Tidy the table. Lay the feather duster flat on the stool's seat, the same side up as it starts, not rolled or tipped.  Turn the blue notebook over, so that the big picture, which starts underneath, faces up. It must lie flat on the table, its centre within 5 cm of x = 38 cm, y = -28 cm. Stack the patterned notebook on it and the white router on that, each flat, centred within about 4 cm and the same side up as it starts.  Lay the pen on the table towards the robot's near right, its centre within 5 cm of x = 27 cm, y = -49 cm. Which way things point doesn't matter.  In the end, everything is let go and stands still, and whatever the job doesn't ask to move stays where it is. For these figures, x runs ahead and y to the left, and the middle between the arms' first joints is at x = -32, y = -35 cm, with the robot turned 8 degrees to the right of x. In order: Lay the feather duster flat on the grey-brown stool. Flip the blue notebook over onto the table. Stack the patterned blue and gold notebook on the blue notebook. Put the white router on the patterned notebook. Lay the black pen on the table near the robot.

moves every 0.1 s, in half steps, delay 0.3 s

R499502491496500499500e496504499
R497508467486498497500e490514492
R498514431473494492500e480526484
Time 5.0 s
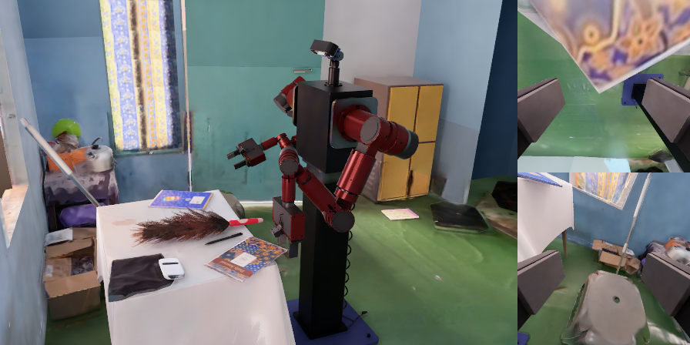C520 R466682781412535467456470585078e591653826 L526685569501600500464500593078e569663582

R498518397460490487500e468540477
R498514363448488485500e456550471
R500508334441484480500e442556461
R509498309438478477500e432560453
R518484291436472472500e420558445
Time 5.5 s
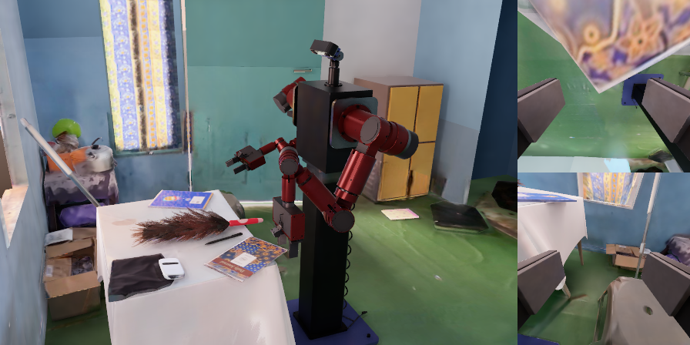C520 R466686754420530449448507585078e582661820 L526685569501600500464500593078e569663582

R533472280437466468500e410556439
R547458276438462466500e401548433
R562454282448458463500e392538428
R573452293456456462500e388528424
R583456307465454463500e386514423
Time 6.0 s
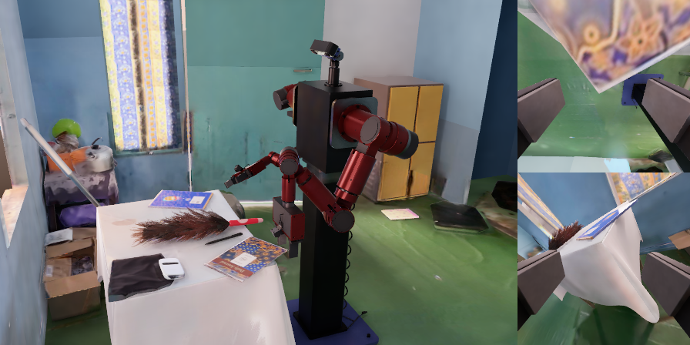C520 R474682703443512419441562551078e563673807 L526685569501600500464500593078e569663582

R587468330477454464500e386502421
R583480354487458465500e390488423
R570492375497464469500e398476424
R554506396503468474500e405466428
R534514415508476479500e412460433
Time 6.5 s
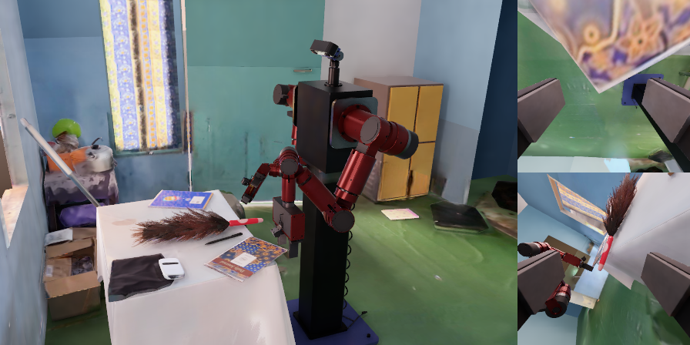C520 R497674655483500401461592507078e535676788 L526685569501600500464500593078e569663582

R513520432513482483500e424456440
R499518446514488486500e432452447
R481520459514494490500e444454456
R476514467512498492500e455458462
R472508477508500495500e464464470
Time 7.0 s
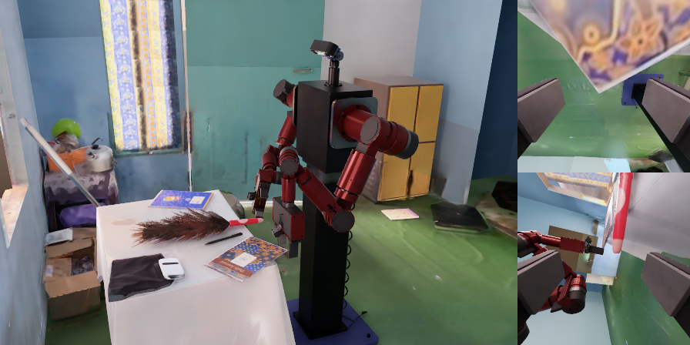C520 R504679633505510401481598509078e513667772 L526685569501600500464500593078e569663582

R477504483506500496500e474472478
R485502490e486484486
R493500497e498496495
hold
hold
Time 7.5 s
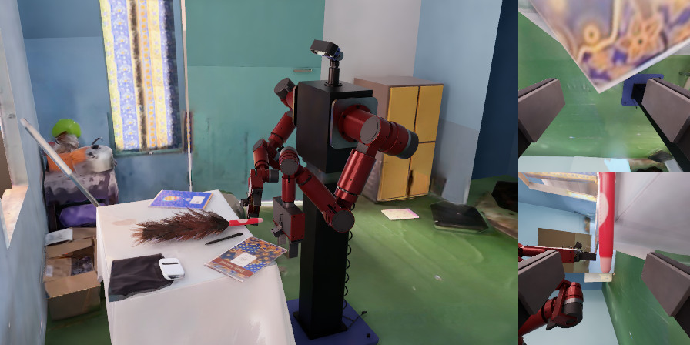C520 R499681628506517402487598516078e504659764 L526685569501600500464500593078e569663582

hold
hold
R501506492
R504508484
R506506479501500503492
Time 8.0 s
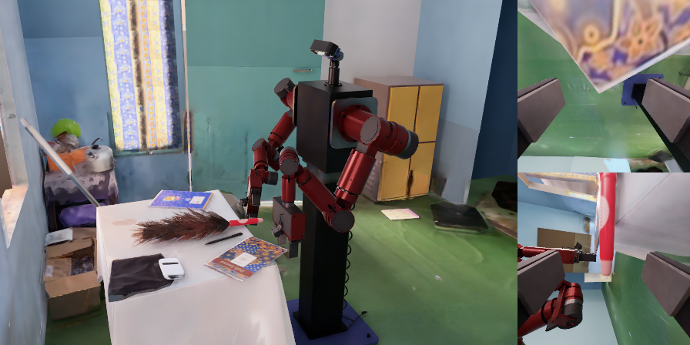C520 R499681628507517402486598516078e505658763 L526685569501600500464500593078e569663582

R505506476501502503492
R505506474500500500485
R505506474500500500487
R503504475501500503485
R505500476500500500488
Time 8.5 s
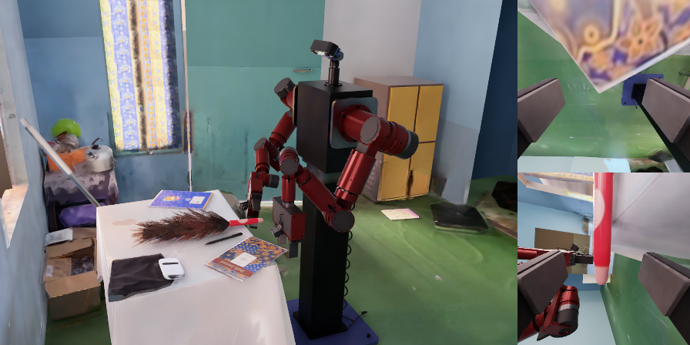C520 R499683622506517402486598516063e507656758 L526685569501600500464500593078e569663582

R503500486500500500495
R504500491500498500494
R500502487500500500495
R501500492499500502484
R503498497500498500484
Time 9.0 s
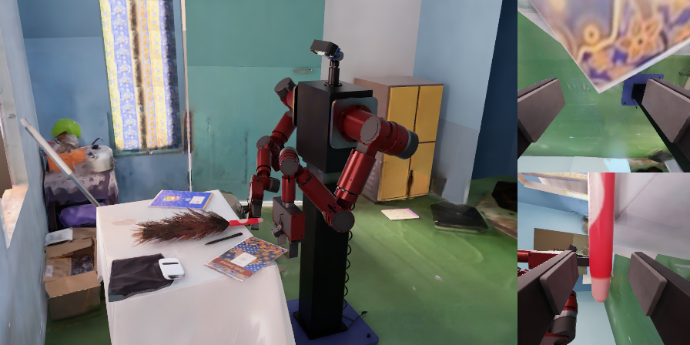C520 R500684618506518402487598517046e510652751 L526685569501600500464500593078e569663582

R500500500500500500484
R498500499500500500484
R500500500500500500485
R500500500499500502487
R502500501501500498490
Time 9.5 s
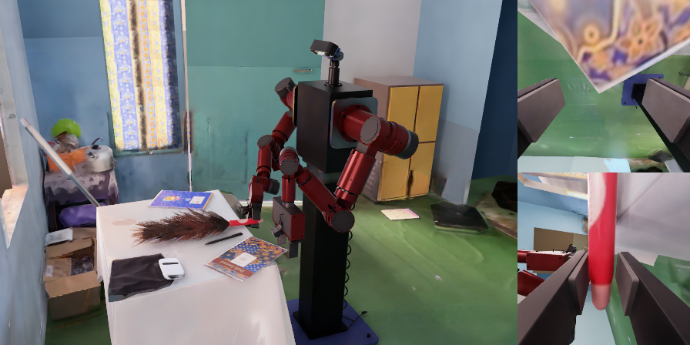C520 R500684617506518402486598517017e510650749 L526685569501600500464500593078e569663582

R500500500501500498491
R498498499498500499495
R500502500500500500495
R502492501499500504495
R501484503498500506490
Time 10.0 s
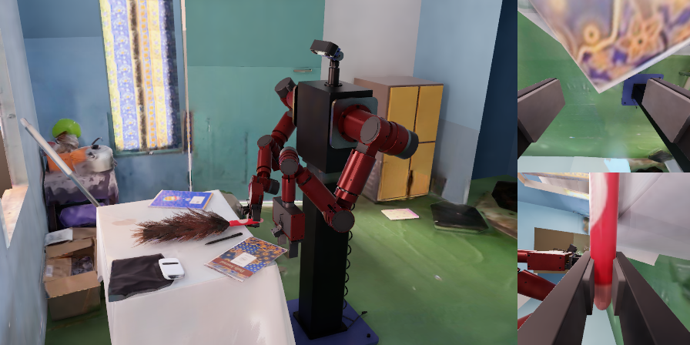C520 R500684617506517402486598516013e510650750 L526685569501600500464500593078e569663582

R499478502497500507490
R499476504496500509490
R499476504494500511490
R499476504495500509490
R501480503497500507490
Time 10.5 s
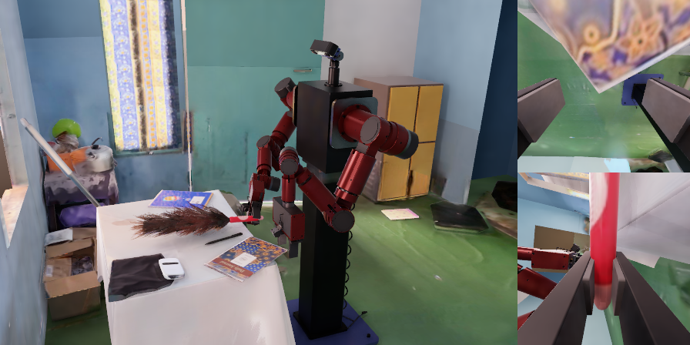C520 R500680617505516401480597515013e510652751 L526685569501600500464500593078e569663582

R499480502496500509490
R499490502496500505490
hold
hold
hold
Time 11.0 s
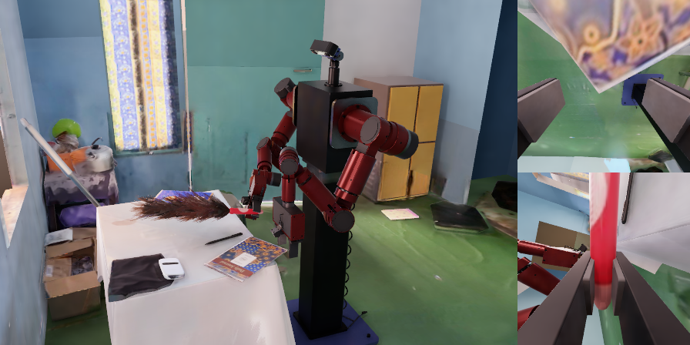C520 R500675618504513401474596511012e510655754 L526685569501600500464500593078e569663582

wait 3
R503496503496500499490e503506503
R503488514488502493490e513522518
R497478535474508488490e527542536
R479472563463518484490e543560557
R448474594458530482490e561568572
R413486630457546484490e578568583
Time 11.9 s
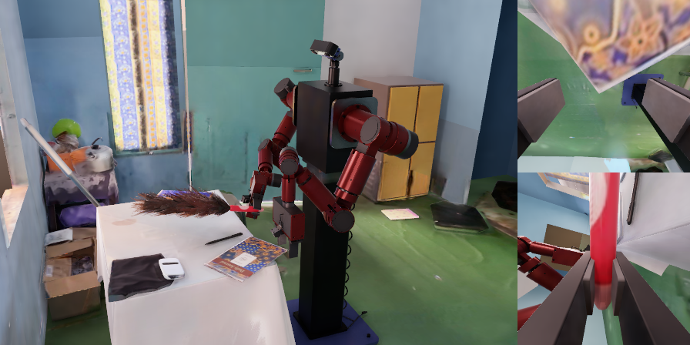C520 R500672621502501400477597501012e515660759 L526685569501600500464500593078e569663582

R387508671463560490490e593562593
R377532710474570497490e602550598
R386550737485574499490e605534597
R408558741497572503490e601518589
R436556724505564504490e587506575
